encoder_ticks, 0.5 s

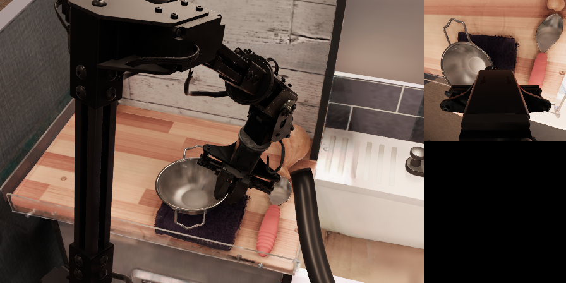R joints -20 13 33 19 56 -36, 255 -48 51, -4 31 -95, 6 -95 -31, 6. Camera -211 -176 560, 71 23 -66, 30 -95 0
1819,2192,2422,2259,2681,1638,6

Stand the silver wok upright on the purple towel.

1799,2211,2432,2263,2654,1620,0
